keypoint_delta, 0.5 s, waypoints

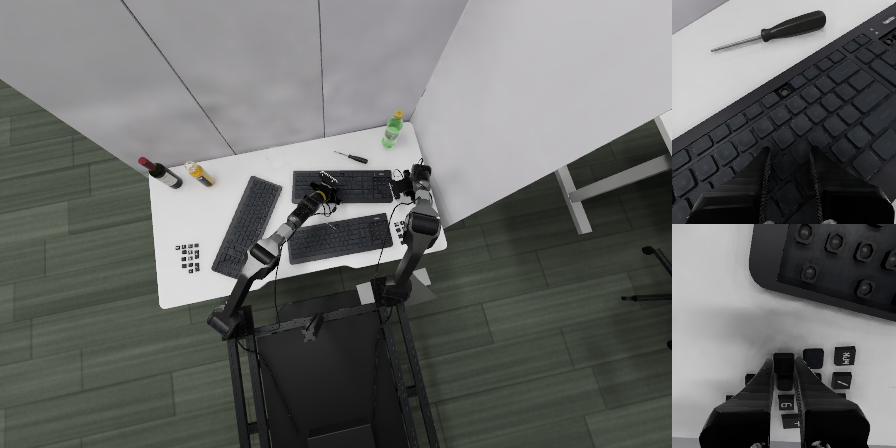R 299 1208 390, 1 100 -3, -25 3 97, 15. L -16 1205 412, 38 75 55, 82 0 -57, 31. Camera 1230, 0 98 21, 100 0 0

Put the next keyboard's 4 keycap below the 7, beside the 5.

R499505500504500487497501513 L499507499500504494492504498
